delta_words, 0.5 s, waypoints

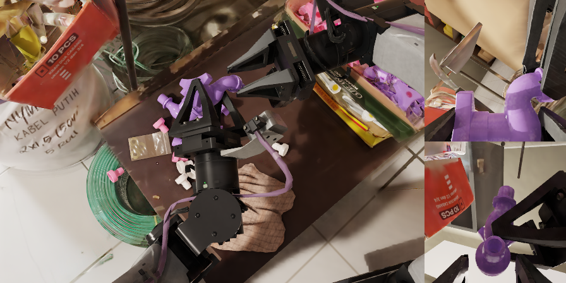R 49 505 251, -94 8 -32, 32 -2 -95, 34. L 5 499 224, -8 -8 99, 57 81 11, 57. Camera 753, 2 95 30, 100 -2 0

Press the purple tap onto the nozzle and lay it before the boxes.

R right 54 up 20 away 31 tipaway 5 cw 10 tipright 1 close 1 L left 2 up 5 tipright 2 close 41
